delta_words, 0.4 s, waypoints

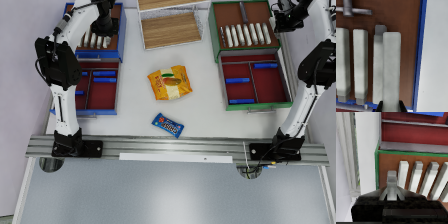R 473 737 657, -6 96 29, -99 -3 -13, 15. L -260 738 635, -14 95 27, 99 14 2, 16. Camera 898, 0 94 35, 100 0 0

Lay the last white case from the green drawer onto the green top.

R right 9 down 18 away 4 tipaway 1 cw 3 tipright 1 close 15 L right 10 down 15 away 8 tipaway 2 cw 3 tipright 2 close 15
